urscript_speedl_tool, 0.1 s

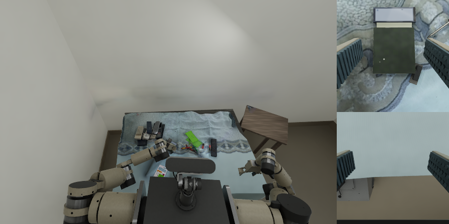R 534 1065 387, 1 100 0, 100 -1 -3, 76. L 35 1148 641, 26 88 39, 84 -1 -54, 65. Camera 1183, 1 75 66, 100 -2 0

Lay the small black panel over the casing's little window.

speedl(in_tool([0.000, 0.000, 0.000, 0.00, 0.00, 0.00]), a=5) # right
rq_move(0) # right
speedl(in_tool([-0.023, 0.007, 0.039, 0.00, 0.00, 0.00]), a=5) # left
rq_move(35) # left
